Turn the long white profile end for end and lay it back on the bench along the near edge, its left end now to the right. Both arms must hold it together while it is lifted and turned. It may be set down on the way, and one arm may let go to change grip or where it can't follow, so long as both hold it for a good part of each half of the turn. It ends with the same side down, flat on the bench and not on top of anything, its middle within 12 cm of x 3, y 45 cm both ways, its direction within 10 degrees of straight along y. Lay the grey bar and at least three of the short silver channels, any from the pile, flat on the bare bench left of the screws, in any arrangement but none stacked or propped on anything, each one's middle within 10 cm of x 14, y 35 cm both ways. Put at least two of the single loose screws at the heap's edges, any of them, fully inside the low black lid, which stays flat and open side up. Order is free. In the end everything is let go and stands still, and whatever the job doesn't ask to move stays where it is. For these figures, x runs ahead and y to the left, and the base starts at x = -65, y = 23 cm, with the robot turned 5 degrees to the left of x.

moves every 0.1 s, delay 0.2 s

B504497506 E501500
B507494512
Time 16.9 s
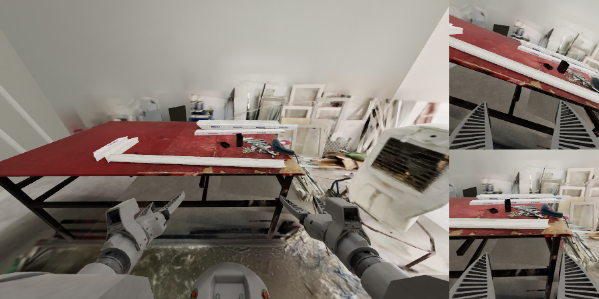C530 R573606336501536593600501498118e551565174 L446606336502537593594467511119e458563173 E500530

B510491516
B513488519
B515487520
B515486521
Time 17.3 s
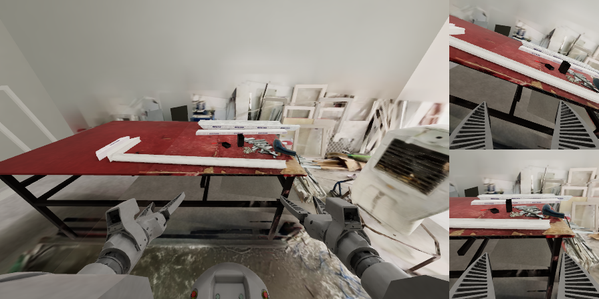C530 R572605331501536593600501499118e551565169 L444606330501537593594467512119e458563167 E500530

B516486521
B516486520
B515486520
B515486520
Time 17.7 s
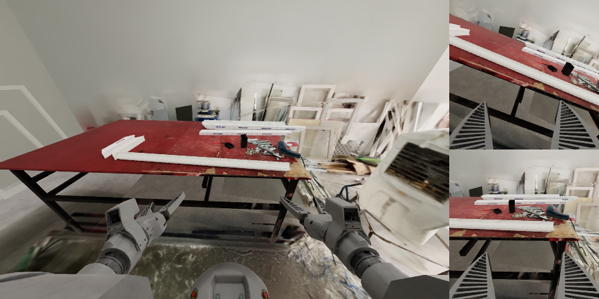C529 R571604337501536593600501498118e549563175 L443604337502537593594467511119e456561174 E500530

B515486520
B515485520
B515485520
B515485520
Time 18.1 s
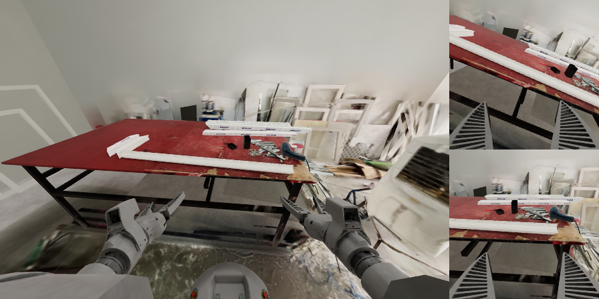C530 R574605335501536593600501498118e552564172 L447605334502537593594467511119e459563171 E500530

B515486520
B516486520
B516486520
B516486521
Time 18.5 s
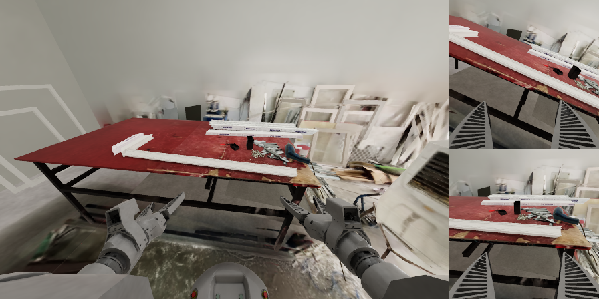C529 R573603338500536593600501499118e553563176 L445604336501537593594467512119e460561173 E500530

B515485520
B515485520
B515485520
B515486520
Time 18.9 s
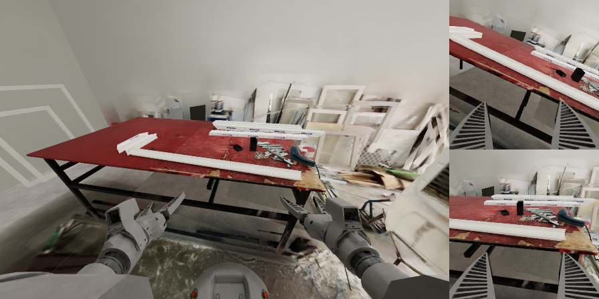C530 R572605337500536593600501499118e552565175 L444606335501537593594467512119e459563172 E500530

B515486520
B515486521
B515486520
B515486520
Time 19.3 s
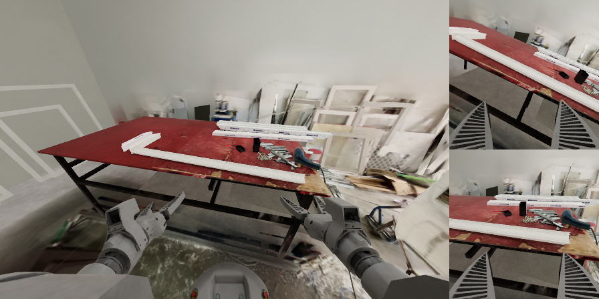C530 R570608338500536593600501499118e549567175 L442608336501537593594467512119e457565173 E500530

B515486520
B515485520
B515485521
B515485521
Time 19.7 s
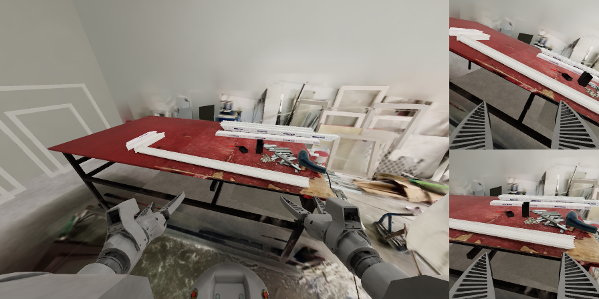C529 R573609335502536593600501498118e550569172 L445609334502537593594467511119e458567171 E500530

B515485521
B515486520
B515486520
B515486520
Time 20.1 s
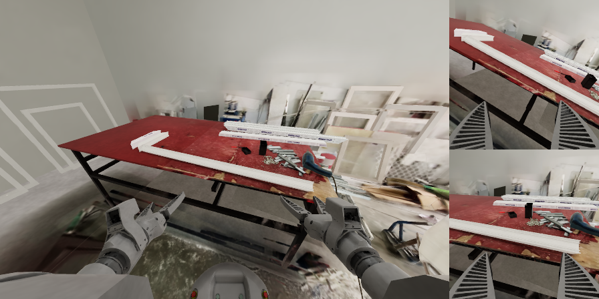C529 R575609336501536593600501499118e554569174 L447610335501537593594467512119e461567172 E500530

B515486520
B515486520
B515485520
B515485520
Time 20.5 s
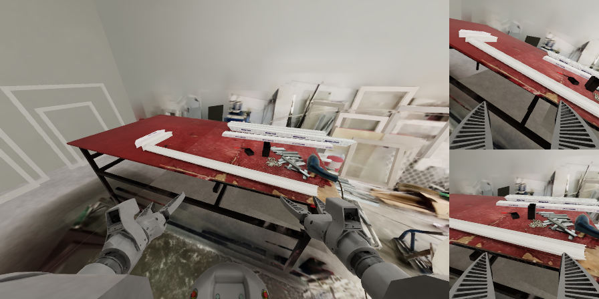C531 R572608336501536593600501498118e551567174 L445608335502537593594467511119e458565172 E500530

B515485520
B515485520
B515486520
B515486520
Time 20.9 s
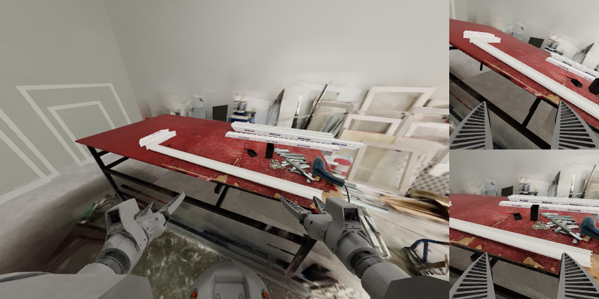C530 R571605337501536593600501498118e549564175 L443605336502537593594467511119e456562173 E500530

B515486520
B514486520
B514485520
B514485520
